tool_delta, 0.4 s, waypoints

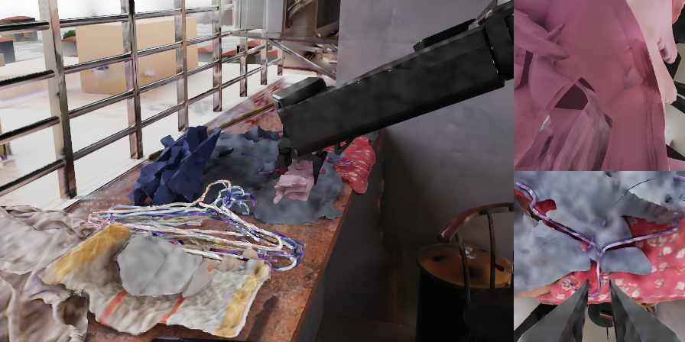R 230 432 1454, -24 97 8, 32 0 95, 30. L 106 429 1203, 3 99 10, 94 0 -33, 59. Camera 492, 0 32 95, 100 0 0

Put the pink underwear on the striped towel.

R500500500500500500499 L461504410502501501459
